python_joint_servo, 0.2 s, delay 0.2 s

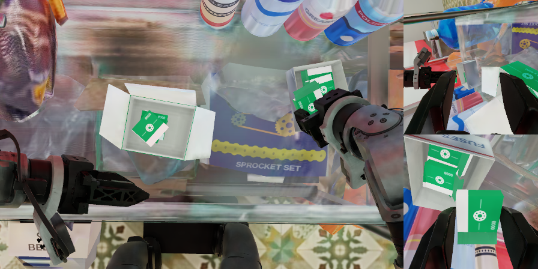R joints -124 -63 106 24 -84 -64 -22, 351 -173 95, 26 16 -95, -51 86 0, 38. L joints -109 76 -97 13 31 -75 16, 237 60 124, -10 -86 -49, 16 48 -86, 43. Camera 301 3 699, 1 -5 -100, 3 -100 5
right.servo_j([-2.172, -1.092, 1.855, 0.413, -1.467, -1.114, -0.389])
right.gripper.move(0.038)
left.servo_j([-1.909, 1.319, -1.690, 0.232, 0.544, -1.315, 0.286])
left.gripper.move(0.043)

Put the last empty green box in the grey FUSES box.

right.servo_j([-2.089, -0.888, 1.970, 0.883, -1.599, -1.133, -0.652])
right.gripper.move(0.027)
left.gripper.move(0.042)
